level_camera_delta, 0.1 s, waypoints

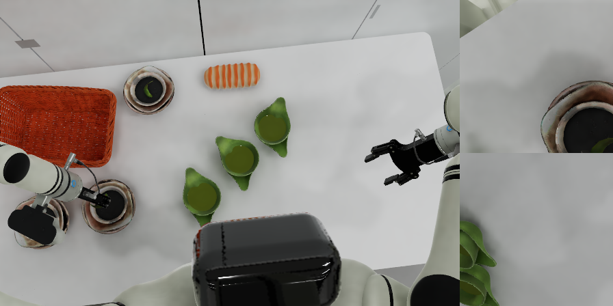R 317 855 154, -58 79 -22, 67 30 -68, 59. L -281 921 95, 19 98 -8, -91 21 36, 10. Camera 1032, 0 98 21, 100 0 0

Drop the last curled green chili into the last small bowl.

R500500500500500500501 L503508494500504500490
